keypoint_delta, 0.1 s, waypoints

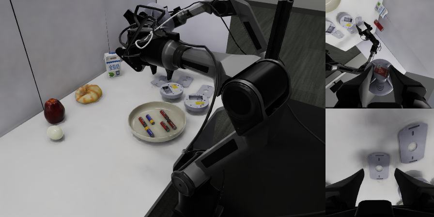R -7 614 1063, -2 100 -1, 78 0 -63, 77. L -33 275 725, 5 20 98, -75 -64 17, 41. Camera 651, 0 60 80, 100 1 0

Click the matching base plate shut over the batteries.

R494525495499500507506501502 L500499500518514496485486503
